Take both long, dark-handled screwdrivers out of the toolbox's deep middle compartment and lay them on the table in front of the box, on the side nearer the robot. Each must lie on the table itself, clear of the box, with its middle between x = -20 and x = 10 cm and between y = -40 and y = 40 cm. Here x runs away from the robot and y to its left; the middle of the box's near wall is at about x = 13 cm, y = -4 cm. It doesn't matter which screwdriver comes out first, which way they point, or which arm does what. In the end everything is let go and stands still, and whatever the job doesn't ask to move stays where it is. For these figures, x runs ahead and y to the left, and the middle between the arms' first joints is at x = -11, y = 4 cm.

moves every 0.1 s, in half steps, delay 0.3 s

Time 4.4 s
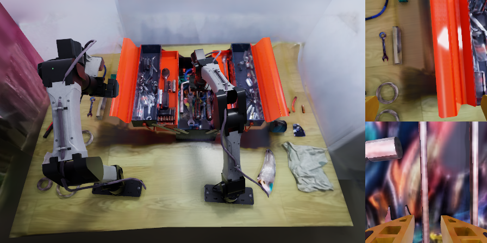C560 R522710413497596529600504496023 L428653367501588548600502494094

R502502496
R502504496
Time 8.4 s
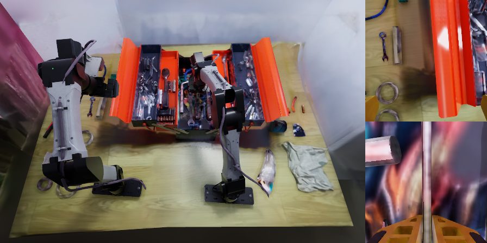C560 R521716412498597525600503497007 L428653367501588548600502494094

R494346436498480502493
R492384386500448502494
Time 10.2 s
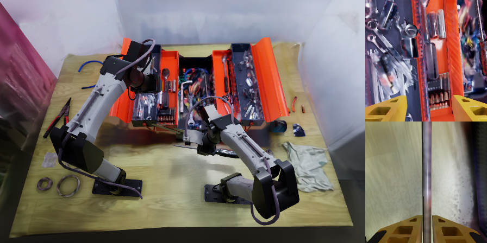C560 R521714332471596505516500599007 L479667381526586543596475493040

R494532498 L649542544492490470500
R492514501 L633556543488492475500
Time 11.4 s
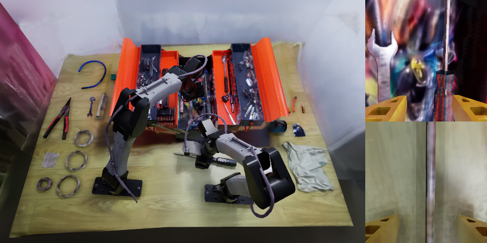C560 R521728329472596504516501599054 L522703398538588529591458506040

R498496502 L522488501504504494500
R498496504 L518490501502504496500
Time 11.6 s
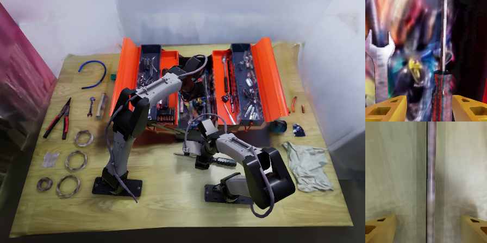C560 R521728329472596503516501599057 L523702398539587530590457505040

R498496504 L512494499
R500496504 L504500500
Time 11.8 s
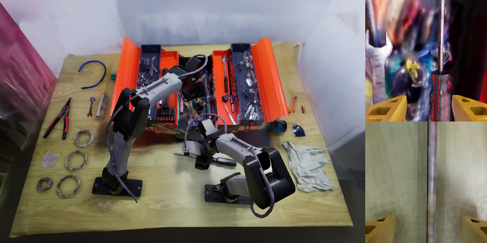C560 R521728329471596503516501599057 L524701398541586530590456504040

R498496504 L498506498
R498496504 L498506498
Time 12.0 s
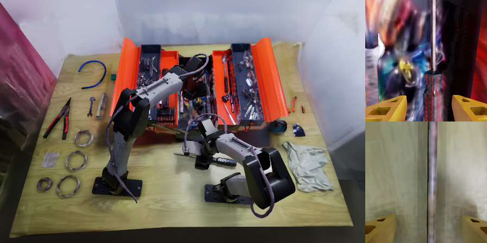C560 R521728329471596503516501599057 L526700399542585531589455503040

R498496504 L498504498
R500496504 L498504498
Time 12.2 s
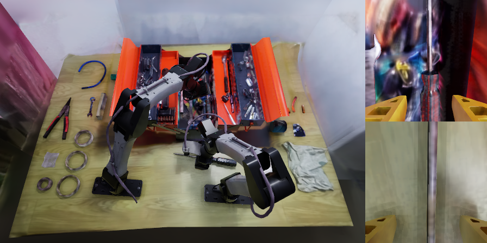C560 R521728329471596503516501599057 L526700399543585531589454503040

R498496504
R498496504
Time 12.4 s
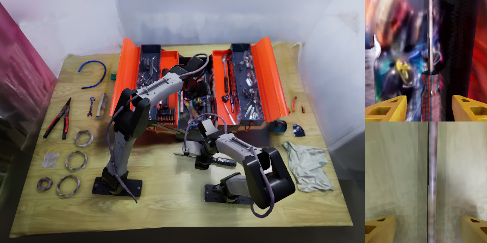C560 R521728329471596503516501599057 L526700399543585530589455503040

R500496504
R500498502
hold
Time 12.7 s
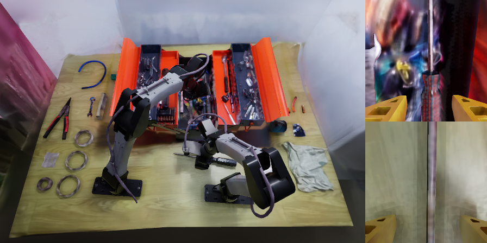C560 R521728330471596503516501599057 L526700399542585530589455503040

hold
hold
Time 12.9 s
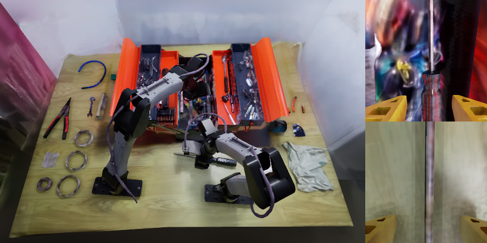C560 R520728330471596504516501599057 L526701399542585530589455503040

R496478506 L505510514500500500482
R491456513 L512520529500500500482
R491412515 L523538547500500500492
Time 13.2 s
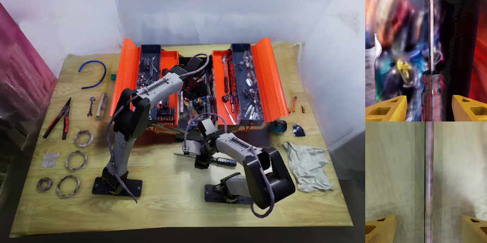C560 R520728330471596504516501599057 L526701399542586530589455503040

R493380511506500502500 L526550558
R513364515510512505500 L523548549
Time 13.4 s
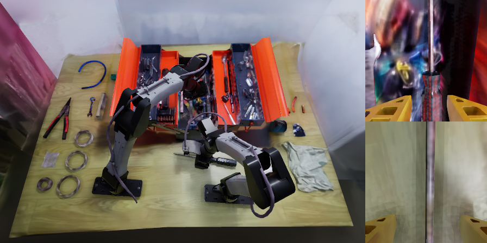C560 R521726330472596502516502599057 L527701399542586530589455503027

R531364520513522507500 L517540537
R574382527513546509500 L508516524
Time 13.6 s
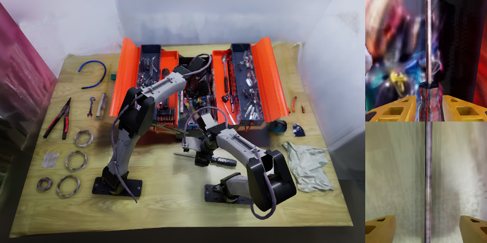C560 R520715330472596501516504599057 L531706404542586529589455503023

R602396533513564513500 L503496520506502496500
R621404534513572513500 L501486516506502496500
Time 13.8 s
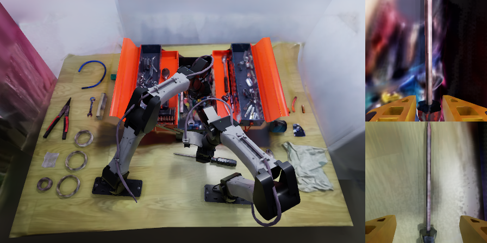C560 R522706330471596503518502598057 L532711406541587528590456504023

R623406534515570513500 L501486516506502496500
R623406534515568513500 L499486514506500498500
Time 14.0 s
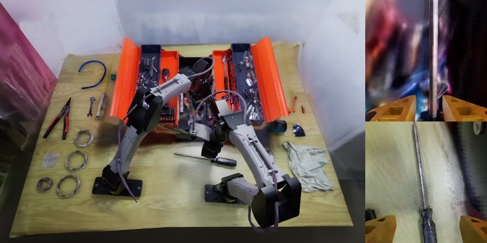C560 R532693333470595513540500592057 L533714406541587528590457504023

R622408532515568513500 L497488514
R608418531513560513500 L499490512
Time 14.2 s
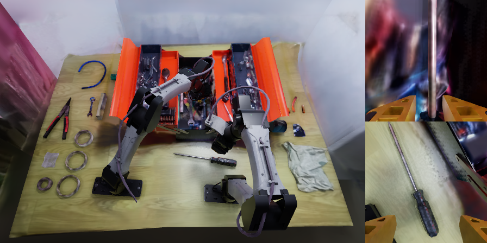C560 R540687335471594520556500583057 L533713407541587528590456504023

R598430527511554513500 L499492510
R570450521507538512500 L497496508
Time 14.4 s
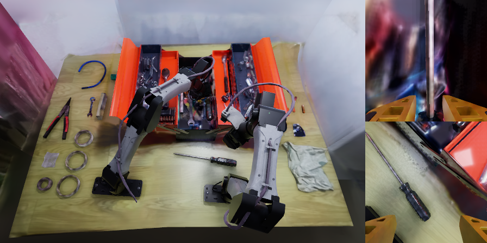C560 R552678337475592531574497567057 L533713407542587528590456503023

R549466517505528510500 L494498504
R523482510502516506500 L494500504
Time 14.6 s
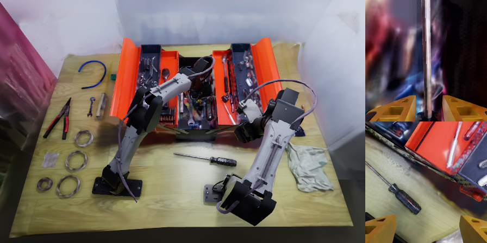C560 R561671339479590538585498552057 L533712407542586529589455502023

R510494505500510506500 L496500502
R504502502500506504500
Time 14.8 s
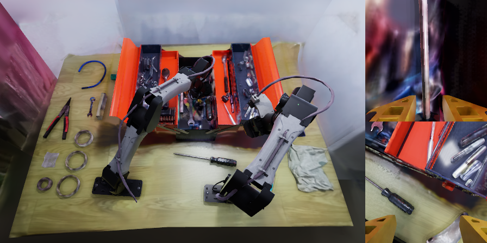C560 R569666341482588543591499541057 L533712408542586529589455502023

R504504502
R502504502
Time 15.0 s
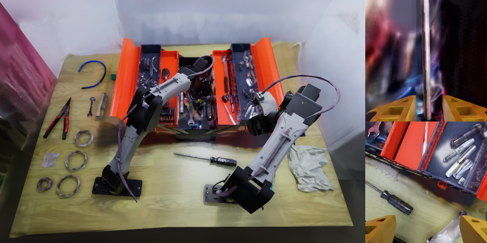C560 R569665342482588544592499539057 L533712408542586529589455502023

R502504502
R502504502
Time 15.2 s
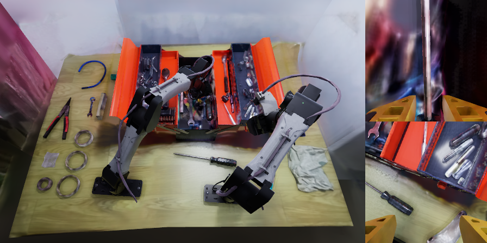C560 R569665342482588544592500538057 L533712408542586529589455502023

R502504502
R502504502
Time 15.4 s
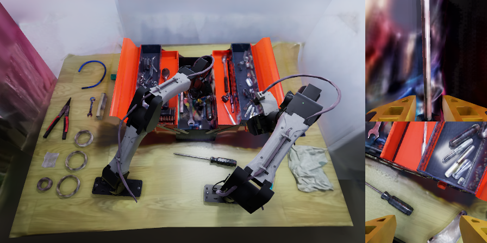C560 R569665342482588544593500538057 L533712408542586529589455502023

R500504500
hold
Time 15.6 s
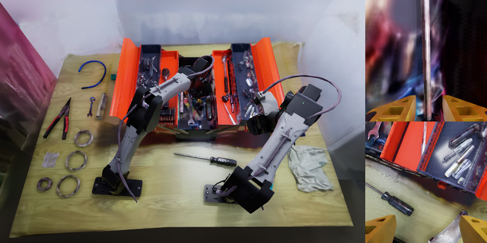C560 R570665342482588544593500537057 L533712408542586529589455502023

hold
hold
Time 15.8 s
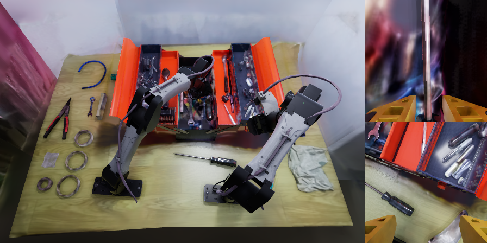C560 R570665342482588544593501537057 L533712408542586529589455502023

hold
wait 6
L504510502
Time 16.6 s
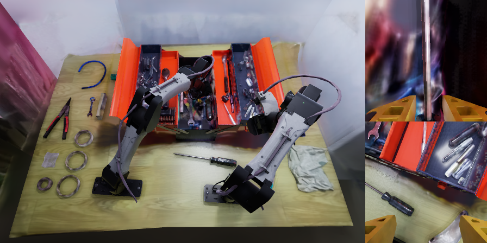C560 R570665342481588544593501537057 L533712408542586529589455502023

L508520505
L513530509
L515542509
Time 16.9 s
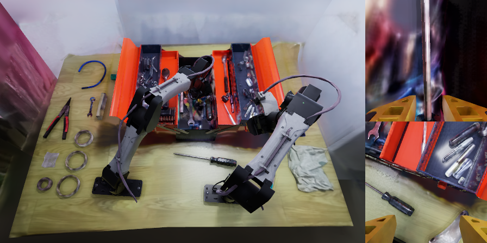C560 R570665342481588544593501537057 L533712408543585530589455502023

L513538507
L509522507
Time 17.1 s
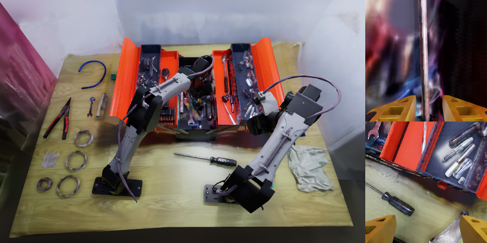C560 R570665342481588544593501537057 L534712409543585530589454502023

L509506507500500498494
L509506507500500498494
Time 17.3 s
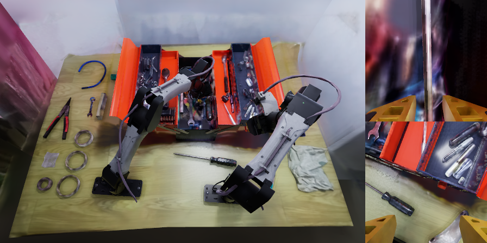C560 R570665342481588544593501537057 L534716409542586529589455502023

L508508505
L508508505
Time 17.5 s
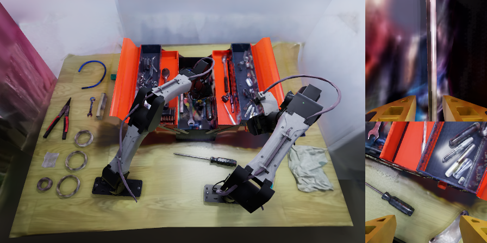C560 R570665342481588544593501537057 L534716409542586529589455502022

L506508504
L504504502
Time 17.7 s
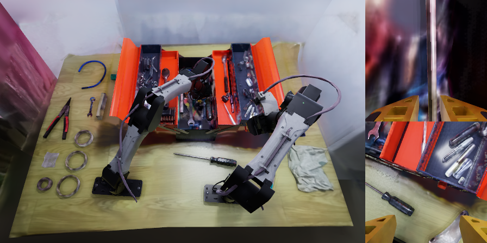C560 R570665342481588544593501537057 L534716410543586530589455502018

L502504500500500500482
L500504500498500500482
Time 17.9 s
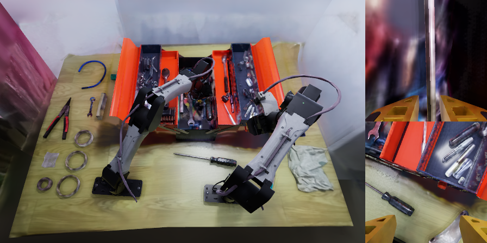C560 R570665342481588544593501537057 L534716410543585530589455502017

L498504500498500500494
L500504498498500500494
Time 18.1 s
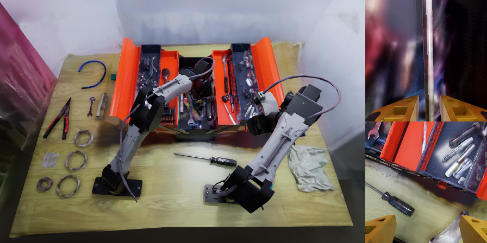C560 R570665342481588544593501537057 L535716410543585530589454502007

L498504496498500502494
L498504498
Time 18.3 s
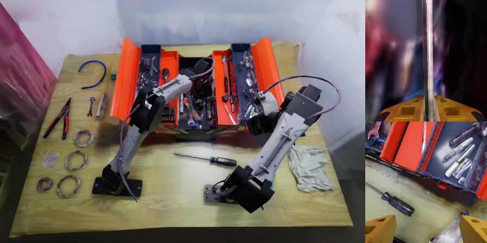C560 R570665342481588544593501537057 L535716410543585530589454502007

L498504498
L498504498
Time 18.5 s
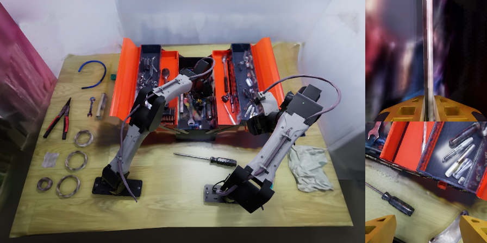C560 R570665342481588544593501537057 L535716410543585530589454502007

hold
hold
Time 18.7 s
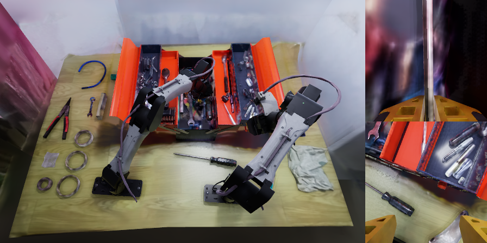C560 R570665342481588544593501537057 L535716410543585530589454502007

hold
hold
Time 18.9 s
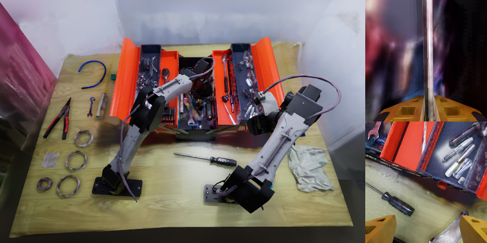C560 R570665342481588544593501537057 L535716410543585529589454502007

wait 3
L488480495
L477458490
L462416478
L450374471504502502494
L457326457511508509494
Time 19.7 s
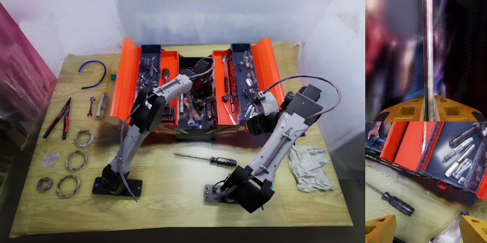C560 R570665342481588544593501537057 L535716410542586528589455503007

L472286448519514513494
L487296423537538512494
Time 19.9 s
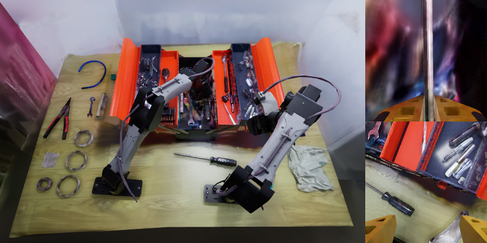C560 R570665342481588544593501537057 L531716406539589524591459505007

L497324390547560511494
L488378346545582517494
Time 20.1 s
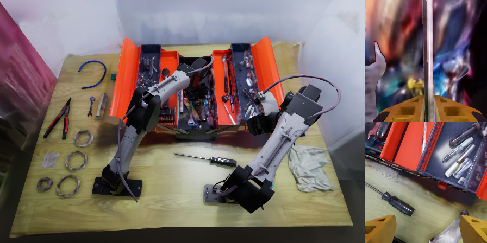C560 R570665342481588544593501537057 L524707400528594516595470507007

L479424333544594521494
L467454334544600523494
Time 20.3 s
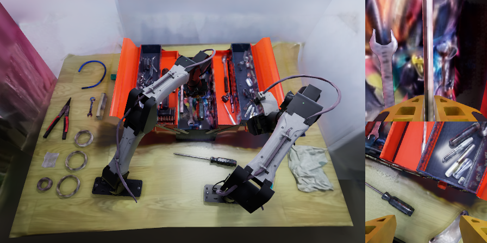C560 R570665342481588544593501537057 L523698396528594521596472498007

L463462336546602525494
L465460336546604523494
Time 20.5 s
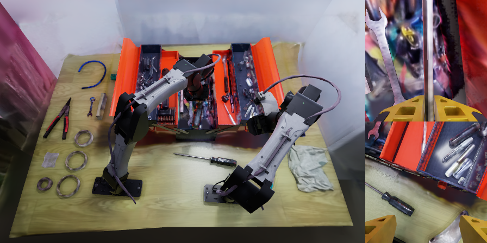C560 R570665342481588544593501537057 L523690381528593522594478475007

L467458338548604521494
L467462342545604519494
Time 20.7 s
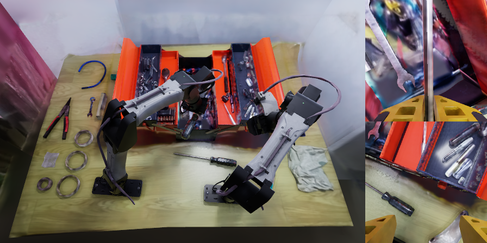C560 R570665342481588544593501537057 L519690363526594521583490445007

L465468344546602521494
L454504359541594519494
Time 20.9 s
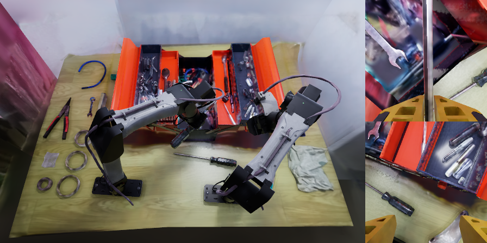C560 R570665342481588544593501537057 L517689348525594522565501424007

L443540372537586518494
L438586418529564510494
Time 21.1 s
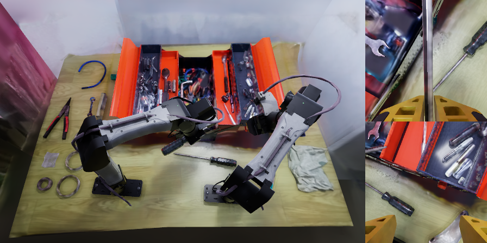C560 R570665342481588544593501537057 L515688333526594523540511409007

L443612456522548502494
L441628484516530501494
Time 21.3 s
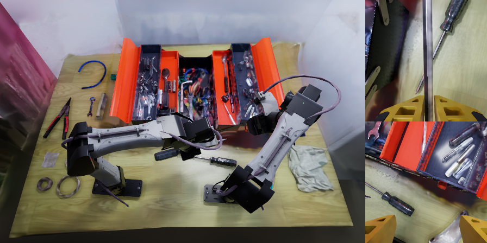C560 R570665342481588544593501537057 L510692320525594524516520403007

L441630492512524499494
L456602495510518497494
